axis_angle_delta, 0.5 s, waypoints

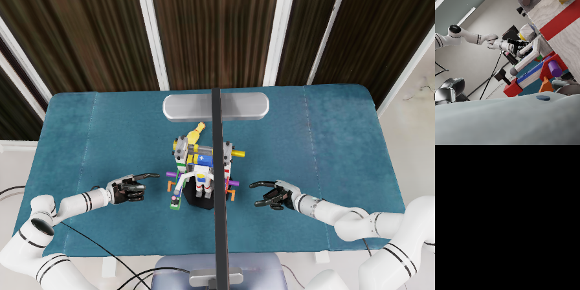R 352 -133 203, 8 99 11, 76 1 -65, 104, tips -15 69 143, -23 160 147, -24 69 86, -40 74 74, -55 78 62. L 420 192 202, -1 -94 35, 64 -27 -72, 100, tips -10 67 142, 0 157 149, 10 72 83, 28 75 80, 45 79 71. Camera -43 0 1238, 49 -2 -87, -6 -100 -1

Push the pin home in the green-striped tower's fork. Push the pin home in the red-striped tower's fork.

right position: 1.4 1.1 -0.3; rotation: 0.54 -0.39 0.75 1.0; gripper: 10.6; index: 0.0 0.0 0.0
left position: 0.0 -0.2 0.0; rotation: 0.25 0.10 -0.96 0.2; gripper: 10.6; thumb: 0.0 0.0 0.0; index: 0.0 -0.1 0.0
